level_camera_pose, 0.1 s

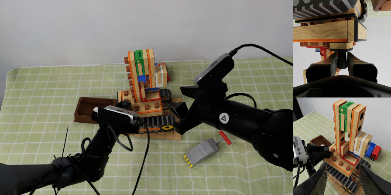R 48 412 261, -59 50 63, 73 0 69, 45. L -96 562 331, 32 28 91, -95 1 33, 18. Camera 711, -4 84 54, 100 5 0
R512603315441550563573500569045 L476641333532528591405501533018

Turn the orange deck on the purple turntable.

L474640336543528586410501544016
